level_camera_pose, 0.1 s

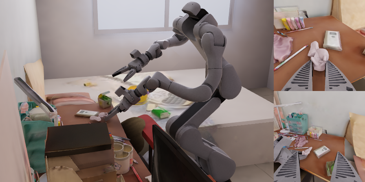R -114 622 1955, -73 41 -54, -60 0 80, 119. L -179 811 1763, -74 66 7, 9 0 100, 41. Camera 835, 0 34 94, 100 0 0
R471655739427541446440500580119 L455703691426566507509500600041

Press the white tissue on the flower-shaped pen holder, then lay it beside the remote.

R471654742426541446441500581120 L454702690425566507509500600039
